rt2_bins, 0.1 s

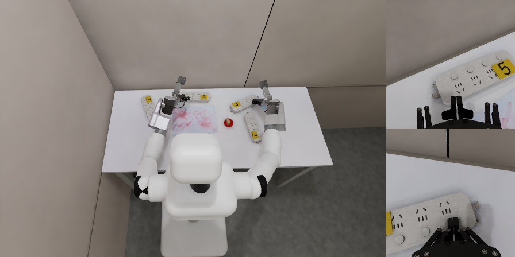R 663 -404 46, 68 16 -71, 24 -97 1, 0. L 666 80 93, 71 -28 -65, -37 -93 0, 0. Camera -179 31 1250, 46 -1 -89, -1 -100 1

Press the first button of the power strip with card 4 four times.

0 128 128 127 128 128 128 255 128 128 128 127 128 128 255
